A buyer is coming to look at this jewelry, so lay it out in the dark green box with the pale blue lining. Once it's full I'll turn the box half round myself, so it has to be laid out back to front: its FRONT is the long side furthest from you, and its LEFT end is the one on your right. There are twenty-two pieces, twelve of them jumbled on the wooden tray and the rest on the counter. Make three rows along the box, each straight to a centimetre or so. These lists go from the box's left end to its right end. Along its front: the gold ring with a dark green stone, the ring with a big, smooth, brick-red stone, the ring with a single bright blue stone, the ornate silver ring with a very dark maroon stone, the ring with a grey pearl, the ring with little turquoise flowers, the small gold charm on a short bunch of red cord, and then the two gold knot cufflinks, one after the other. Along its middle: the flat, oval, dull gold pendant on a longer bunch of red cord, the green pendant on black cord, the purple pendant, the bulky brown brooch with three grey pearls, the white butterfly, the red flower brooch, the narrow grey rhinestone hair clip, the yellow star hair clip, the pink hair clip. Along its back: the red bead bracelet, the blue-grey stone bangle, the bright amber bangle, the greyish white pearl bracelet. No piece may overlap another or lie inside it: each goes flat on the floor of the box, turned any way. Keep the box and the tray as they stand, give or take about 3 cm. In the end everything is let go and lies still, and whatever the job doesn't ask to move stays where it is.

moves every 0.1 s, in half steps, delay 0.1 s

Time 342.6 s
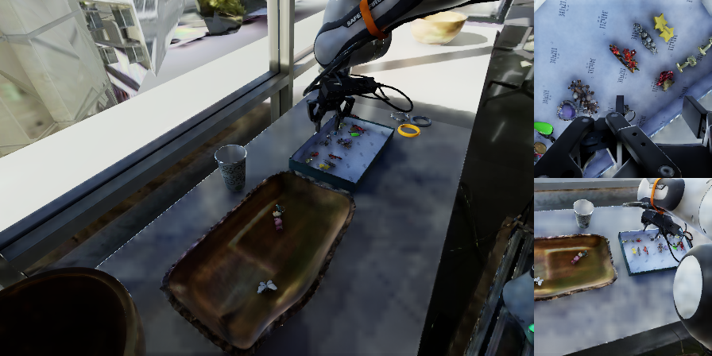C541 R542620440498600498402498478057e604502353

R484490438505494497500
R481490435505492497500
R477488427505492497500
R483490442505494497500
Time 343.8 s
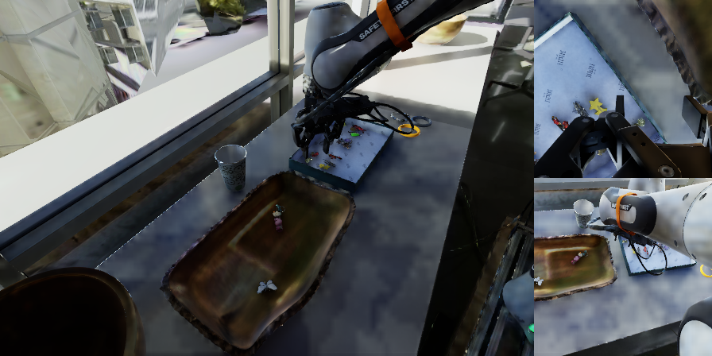C541 R529618406499600497406498467057e609495340

R477496446506494499500
R475496444508492498500
R471496435508492498500
R476496448508494498500
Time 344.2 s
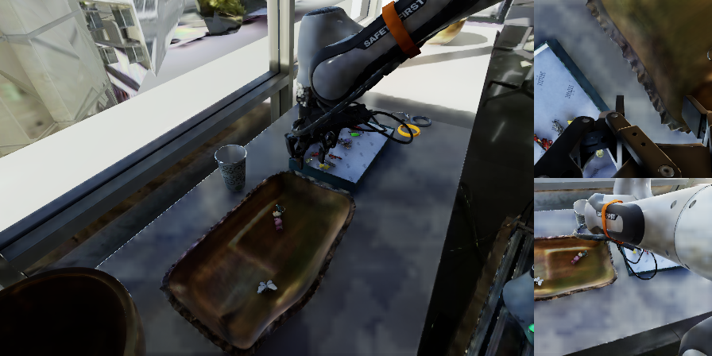C541 R524618394499600497407498462057e610493336

R475496444506494499500
R472496443506494499500
R469496435506492499500
R474496451506494499500
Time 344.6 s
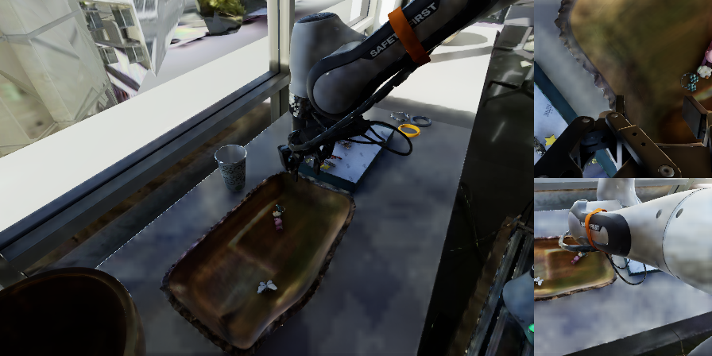C541 R520618384499600497409498459057e610493334

R471498447508494498500
R471498445508494498500
R465500436506492499500
R470500449506494499500
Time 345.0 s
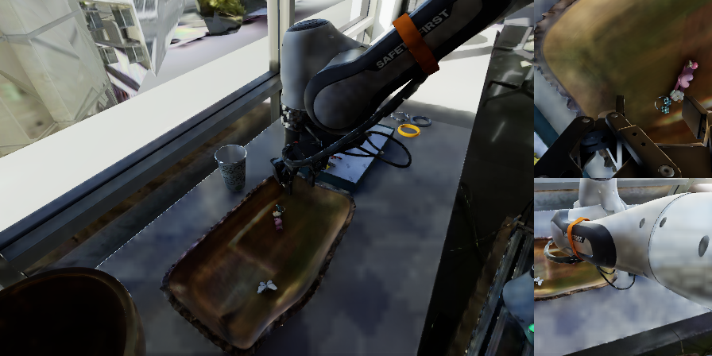C541 R515618371500600497411499455057e610492331

R469500448506494499500
R467502446506494499500
R463504437506492499500
R468504450506494499500
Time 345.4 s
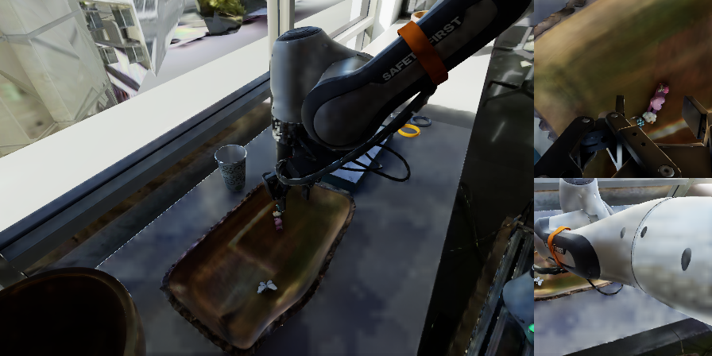C541 R511618360500600497412498452057e609492329

R464508449506494499500
R461510445506494501500
R455514439506492501500
R460514452506494499500
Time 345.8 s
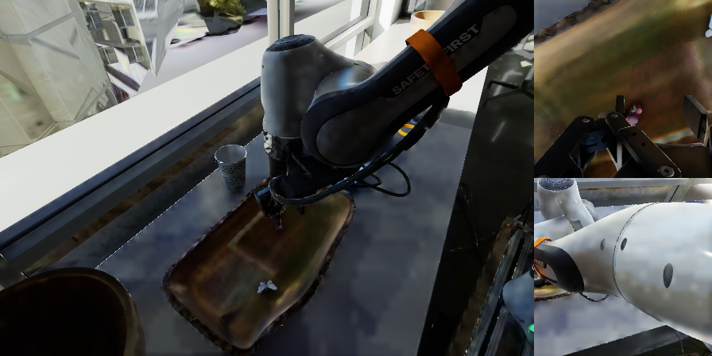C541 R508618350500600497414498449057e608492327

R457518448506494499500
R451518448506494499500
R446520443506492499500
R446518453506494499500
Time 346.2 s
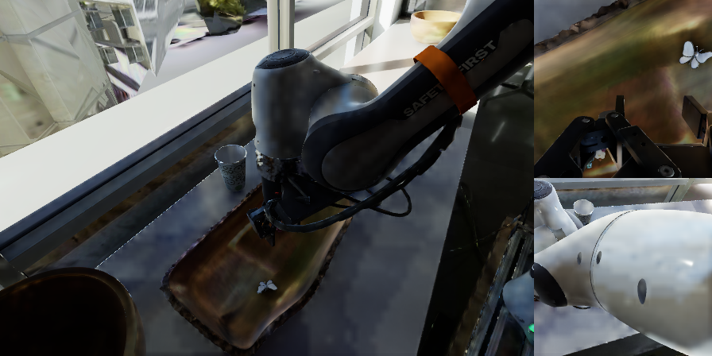C541 R505619339500600497416498446057e607493326

R447518459506494499500
R450518469506496499500
R453518474506496499500
R458516487506498501500
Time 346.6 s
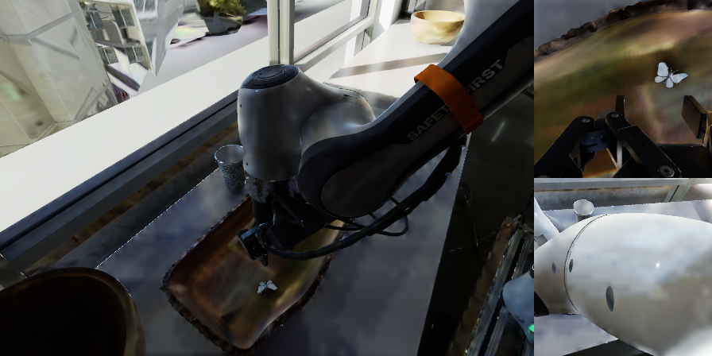C541 R501621330500600497418499442057e603494324

R461516493506498501500
R462516496
R464516496
R464516494
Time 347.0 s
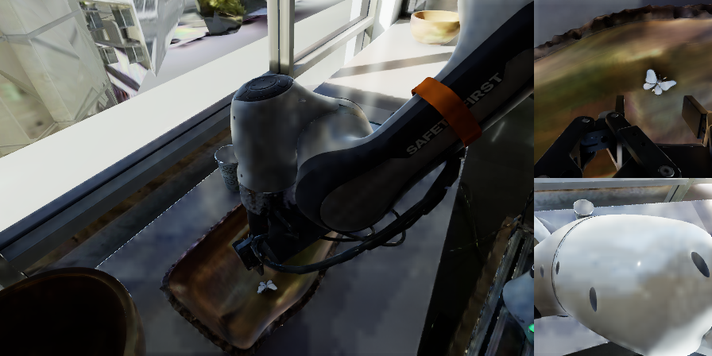C541 R499622327500600498419499441057e601495324

R464516494506498499500
R466516494
R464516494
R467514499
